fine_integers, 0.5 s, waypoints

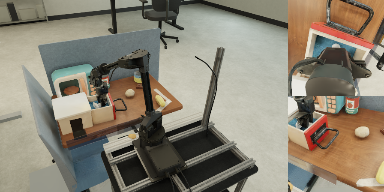R 268 130 70, 2 0 -100, -96 -27 -2, 18. Camera -517 258 652, 75 -33 -57, -40 -92 0
26789,12972,7027,-24968,18919,-237,1833

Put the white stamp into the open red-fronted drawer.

26735,12951,6927,-25017,18983,-137,3384
